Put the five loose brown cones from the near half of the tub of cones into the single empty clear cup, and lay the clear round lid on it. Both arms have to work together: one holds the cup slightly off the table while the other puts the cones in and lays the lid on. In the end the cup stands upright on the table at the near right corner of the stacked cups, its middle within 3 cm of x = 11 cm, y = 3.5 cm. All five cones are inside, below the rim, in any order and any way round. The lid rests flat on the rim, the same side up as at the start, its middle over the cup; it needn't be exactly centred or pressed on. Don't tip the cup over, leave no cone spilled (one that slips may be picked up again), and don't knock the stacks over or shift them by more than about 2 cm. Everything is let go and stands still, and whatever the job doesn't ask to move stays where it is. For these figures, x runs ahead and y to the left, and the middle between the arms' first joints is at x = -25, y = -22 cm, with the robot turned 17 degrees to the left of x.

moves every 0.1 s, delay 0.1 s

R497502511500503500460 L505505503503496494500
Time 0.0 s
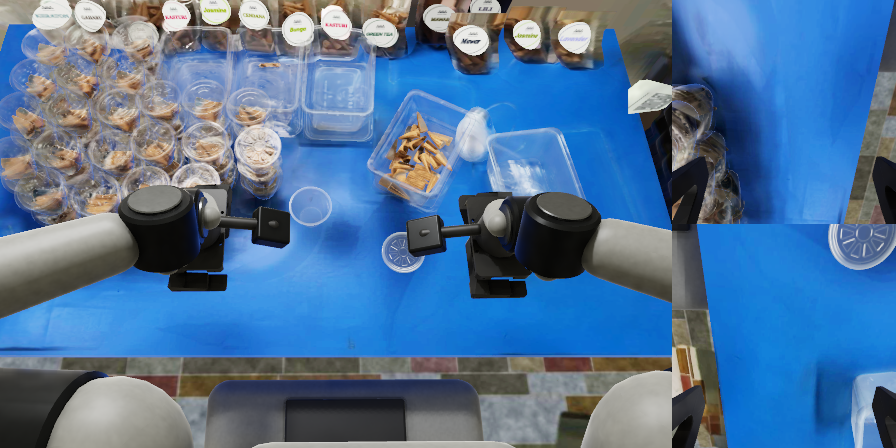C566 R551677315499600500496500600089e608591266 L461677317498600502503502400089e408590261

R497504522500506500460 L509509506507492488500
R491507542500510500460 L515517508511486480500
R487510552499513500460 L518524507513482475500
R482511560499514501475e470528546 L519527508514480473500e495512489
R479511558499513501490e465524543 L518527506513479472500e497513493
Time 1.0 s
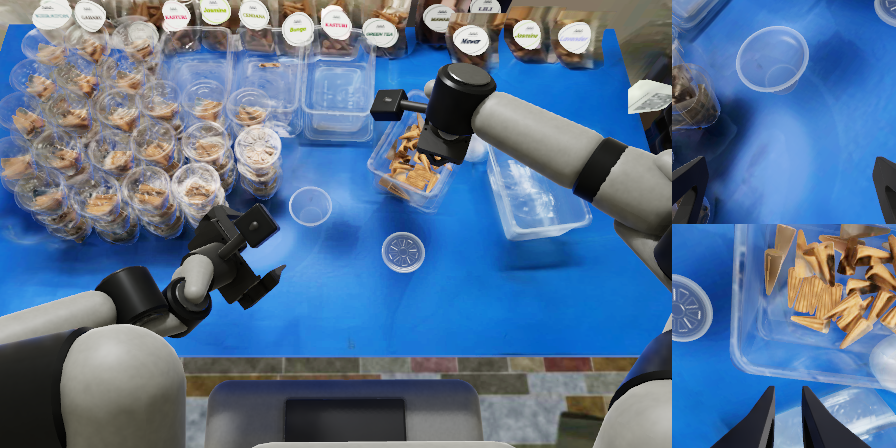C566 R541687362501600501534499594014e583610295 L478693329550562560565519427089e406610254

R490530516499503501500 L521522509514482474500
R494522510 L519519507511486478500
R497516508500502500500 L516516506509488482500
R498507505 L511509505506491488500e518544477
R500502503 L508509501504493490500
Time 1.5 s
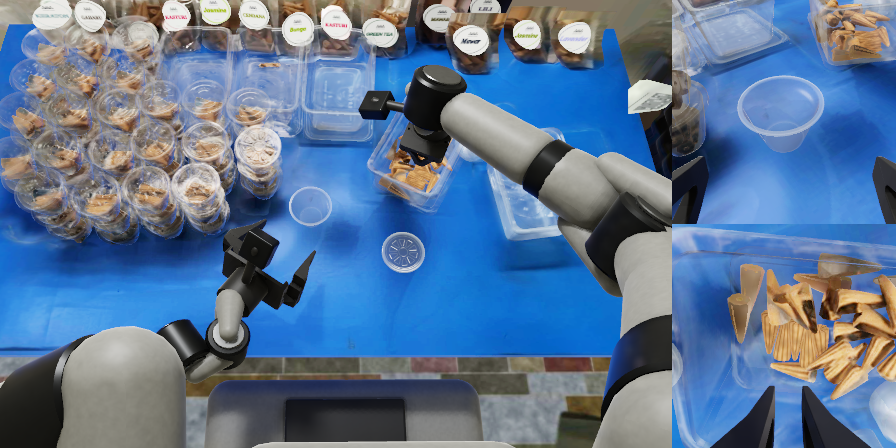C566 R538698368500600499539501592014e573617299 L486701335548527583586504449089e413637250

R502500502 L506507496501497495500
R503500502 L502503500
R503500502 L500497502
R503500502 L500497502
R503500502 L500497502
R502500502 L499498502
R502500502 L499498502
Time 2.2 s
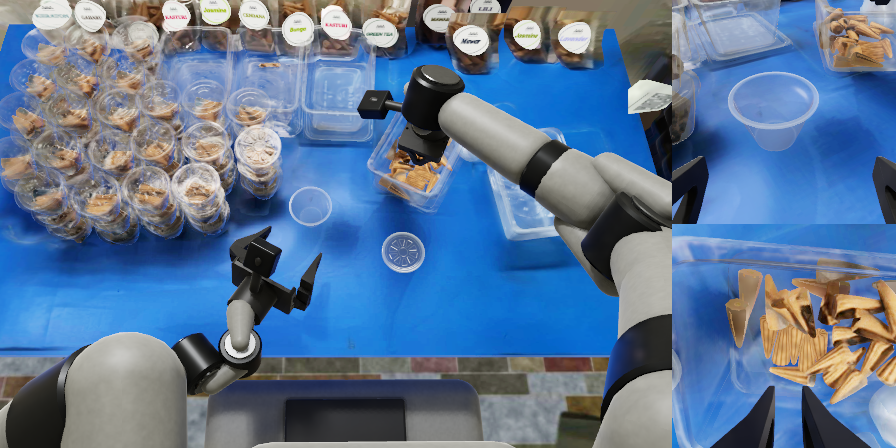C566 R537698368500600499539501592014e572618299 L487704334546523585588499453089e417645246

L499498502
L499498502
L499498502
L499499502
L499499502
L499499502
L499499502
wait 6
R501514497498499501495 L502505509
R502527495495498502495 L505510519
R503536492494498502495 L509512525500500499495
R497534492495498502495 L512510526500501499495e522526497
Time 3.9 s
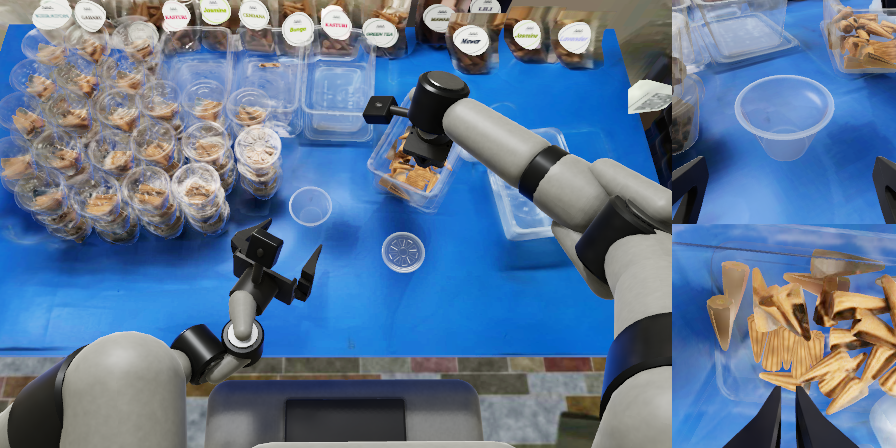C566 R540705368499600497538503593006e572620299 L488706339545523586588501453088e419648247

R494524495498498502495 L513509524500501499493e523526495
R494517496 L513509518
R496511498 L516513507497501498500
R497509499 L511509508
R496510495499500500506 L507504505500501499495e512512493
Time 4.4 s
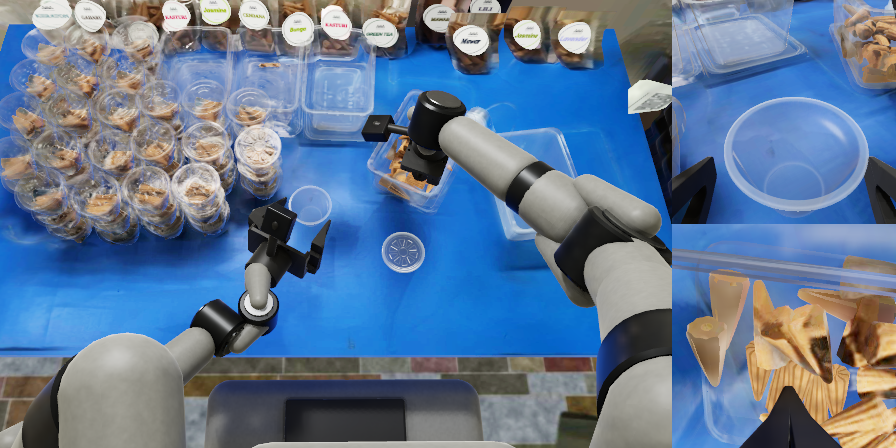C566 R539714367498600495536506593000e569625298 L492709350546523586588500453080e428656248

R495510492 L504500503501501500495e509511489
R494508489 L502502497499500499492
R493508487 L507506491498501499492
R494508485 L505504494499501499492
R494508484497500501500 L505502496499501499492e506507490
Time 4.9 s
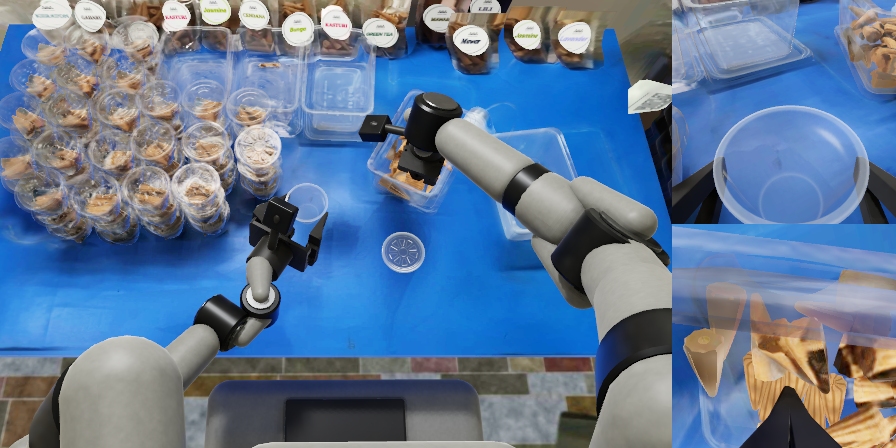C566 R538714367497600496536504593000e568625298 L492709352545522586589501454067e431659246

R497499488 L504503496499501499492e507508488
R500492491 L504503495499500499492
R500487495498501499524 L504504494499501499492
R499484499499500499524 L503504495499501499495
R498490499499500500518 L503504496499501499495e505505492
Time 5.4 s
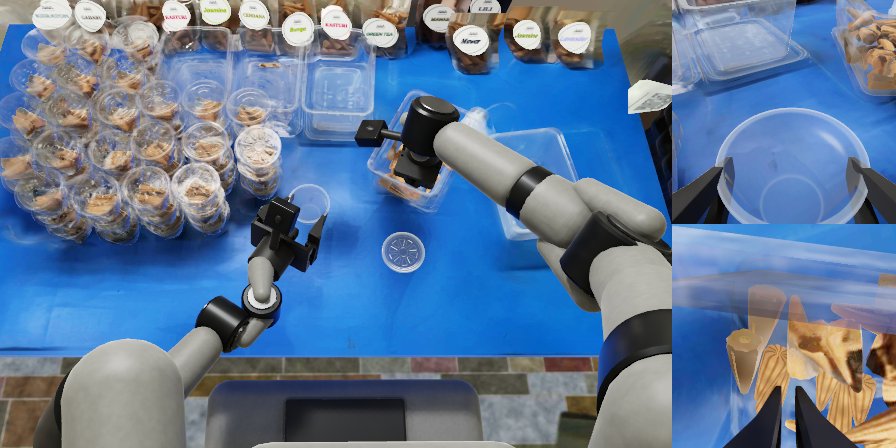C566 R536712365497600495536506593014e570625298 L492709352545522586588501453060e432661244

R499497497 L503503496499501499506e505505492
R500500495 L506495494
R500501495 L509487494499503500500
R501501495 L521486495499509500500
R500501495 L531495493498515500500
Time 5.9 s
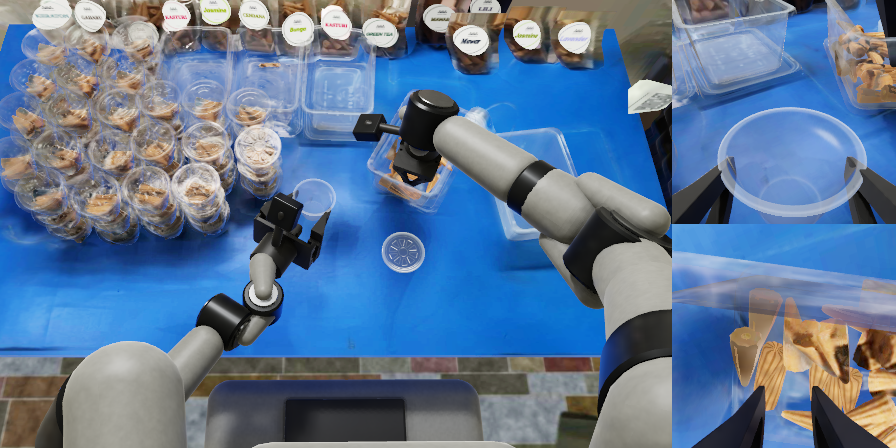C566 R536710365497600496535505593024e570624298 L495705352548522585587501451057e433662243

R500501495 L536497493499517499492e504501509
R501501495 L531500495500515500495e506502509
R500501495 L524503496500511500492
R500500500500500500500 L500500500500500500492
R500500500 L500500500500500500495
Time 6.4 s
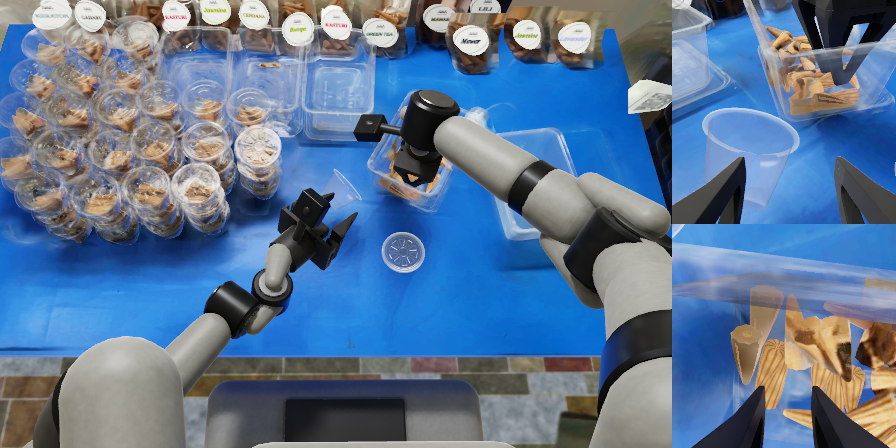C566 R536710365497600495536506593024e571624298 L507704351565523573575501434045e433661247

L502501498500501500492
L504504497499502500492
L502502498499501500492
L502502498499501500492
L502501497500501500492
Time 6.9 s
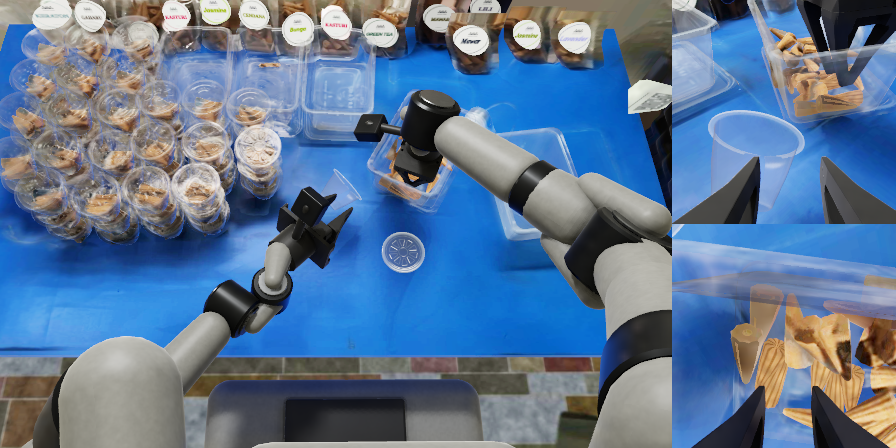C566 R536710365497600495535505593024e571624298 L506704351564523573575501434030e433661247

L502501497500501499492
L503501497500501499492
L503502497499501499492
L503502497499501500492
L503502497499501500494
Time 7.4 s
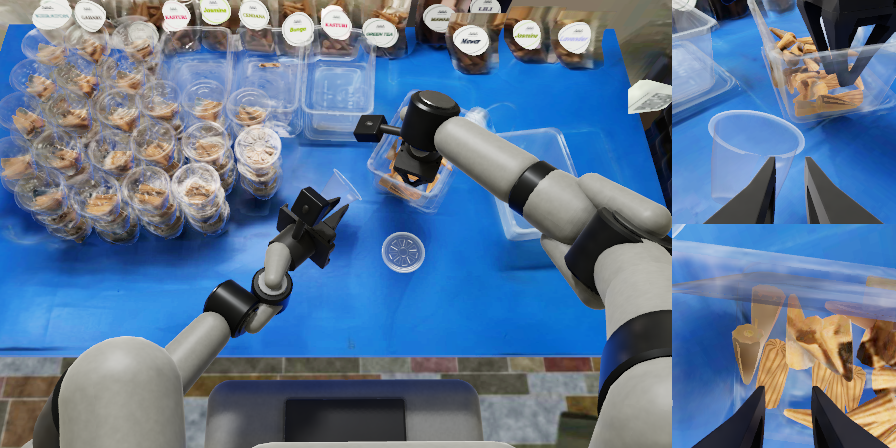C566 R536710365497600495535505593024e571624298 L506704351564523573575501434014e433661247

L502501497500501499495
L502501497500501499495
L503501497500501499495
L503502497
L503502497
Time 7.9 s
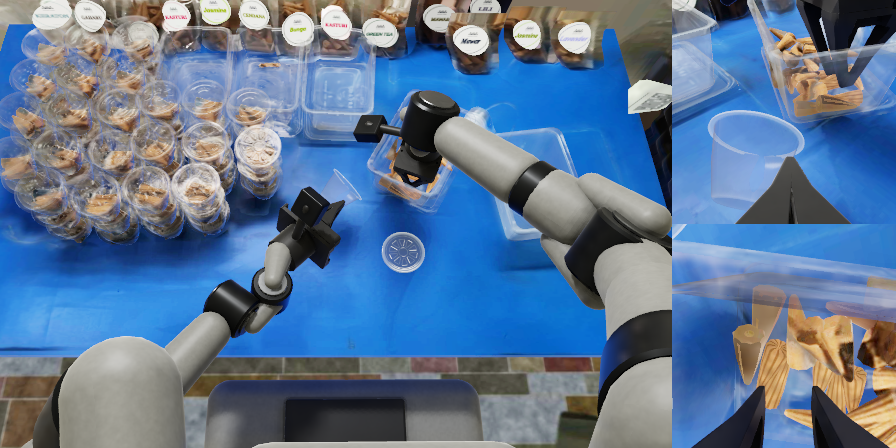C566 R536710365497600495535505593024e571624298 L506704351564523573575501434000e433661247

L503501497
L503501497
L502501498
L502501498
R498506496498512500500 L502501498
R496512492497523500500 L502502497
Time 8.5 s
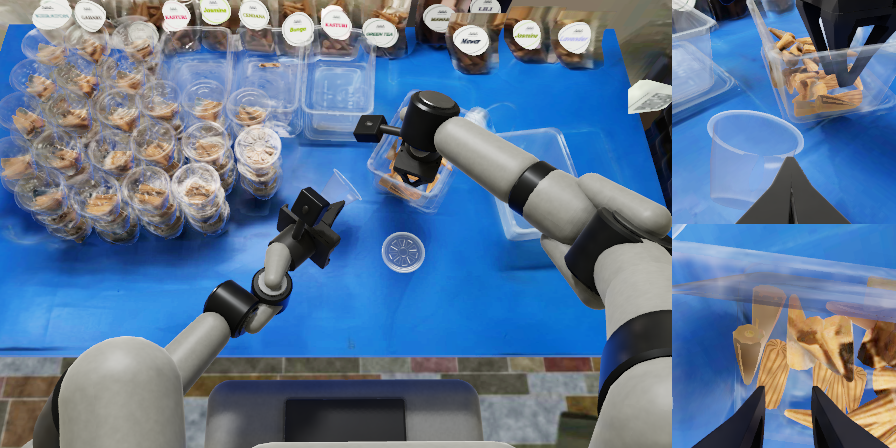C566 R536710365497600495538505592024e570624298 L506704351564523573575501434000e433661247

R494515493498517501500 L502502497
R491514496499504502500 L501501498
R496509500 L501501498
R499506502 L501500499
R499504502500500500495 L502501499
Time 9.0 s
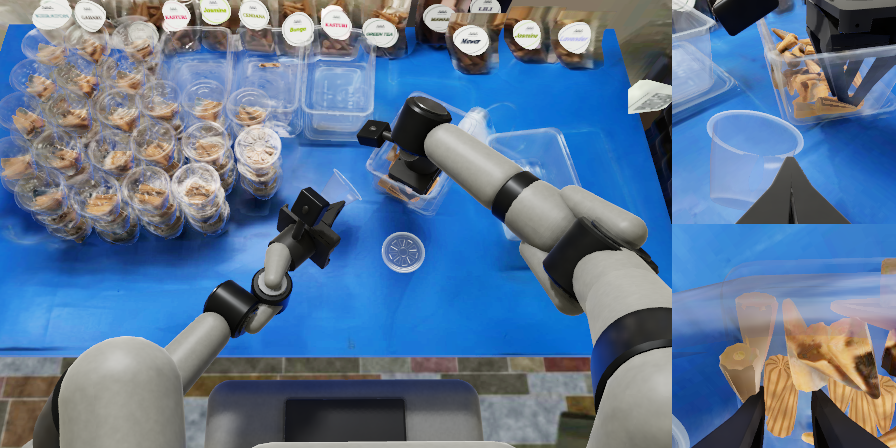C566 R535716362496600493553508584024e567629297 L506704351564522573575501434000e433661247

R500504501500500500495 L501501498
R499503500500500500492 L501501498
R499503499500500501492 L501500498
R498503498499500501493 L501500498
R498503498499500501495 L501501498
